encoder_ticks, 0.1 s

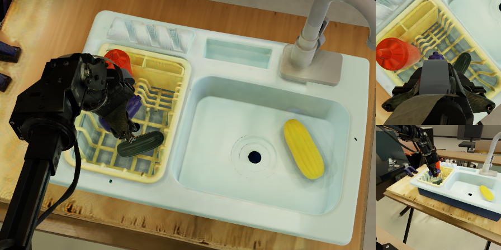R joints 10 7 7 -12 62 54, 365 30 74, 21 -16 -97, -65 -76 -1, 33. Camera 107 -125 718, 38 9 -92, 24 -97 0
2160,2132,2123,1912,2758,2660,33

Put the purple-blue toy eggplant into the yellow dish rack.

2172,2140,2135,1896,2743,2682,0
